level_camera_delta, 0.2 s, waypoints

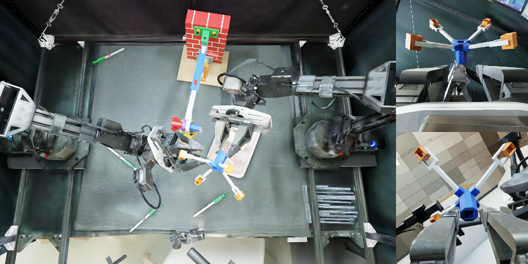R 65 528 81, -47 -28 -84, -82 48 31, 20. L 16 548 79, 88 -43 -22, 30 84 -45, 39. Camera 877, 1 97 23, 100 -1 0

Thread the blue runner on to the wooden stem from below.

R500499499500500501480 L502496498499500499501
